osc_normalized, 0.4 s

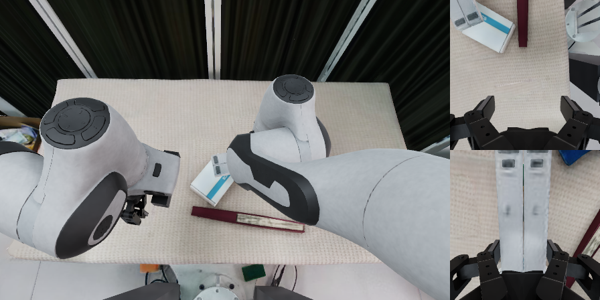R 454 -102 127, 0 3 -100, -97 -25 -1, 57. L 313 158 254, 0 0 -100, -99 12 0, 85. Camera 180 2 848, 37 -1 -93, 3 -100 2

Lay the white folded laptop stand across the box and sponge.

[-0.003, 0.029, -0.256, -0.002, 0.004, 0.003, 0.60, 0.000, 0.000, 0.000, 0.000, 0.000, 0.000, -1.00]
